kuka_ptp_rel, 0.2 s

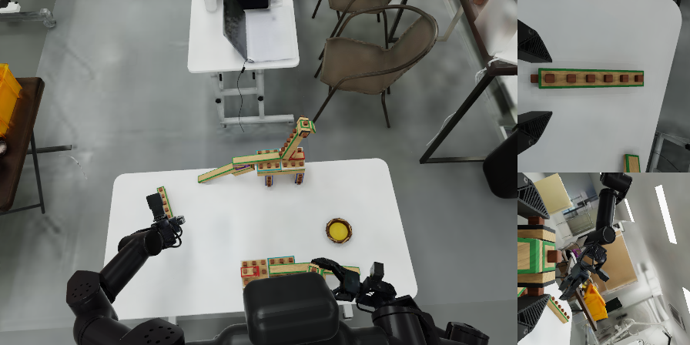R joints 7 -51 53 -81 -64 -44 58, 245 -122 248, 34 94 11, 88 -27 -40, 85. L joints -41 52 -71 -77 102 18 37, 507 359 87, 45 10 -89, 27 -96 3, 58. Camera 7 38 1464, 45 -2 -89, -7 -100 -1

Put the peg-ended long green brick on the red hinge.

R: GRIP(44.2)
L: PTP_REL {A1 -0.02, A2 -0.65, A3 -0.26, A4 1.14, A5 -0.81, A6 -0.45, A7 0.00}
L: GRIP(58.7)
